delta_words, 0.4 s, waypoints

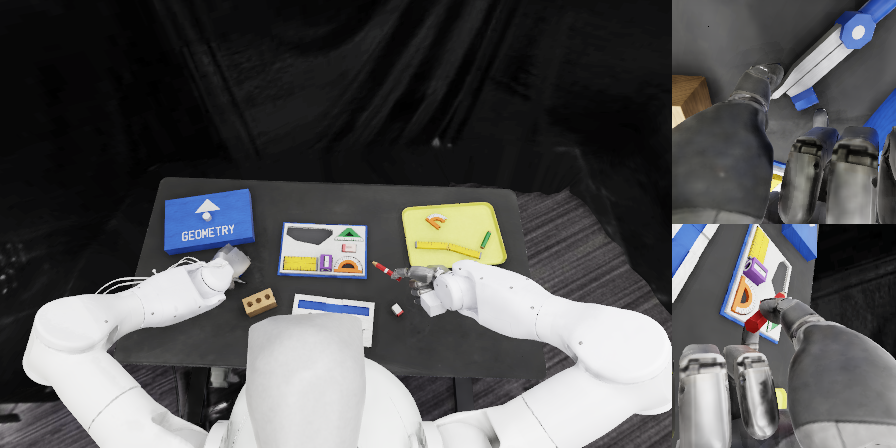R 151 980 320, -90 43 12, -44 -89 -11, 11, tips -40 -87 194, -40 -104 194, -22 -77 99, -3 -78 93, 16 -85 82. L -300 1126 374, -33 94 10, 29 0 96, 52, tips -54 63 200, -54 124 199, -28 75 100, -8 77 94, 9 86 86. Camera 1154, 0 90 43, 100 0 0

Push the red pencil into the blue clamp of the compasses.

R right 0 tipaway 1 ccw 1 close 10t500501500i500500500m500500500 L down 6 away 1 tipaway 0 open 2t500500500i500500500r500500500l500500500
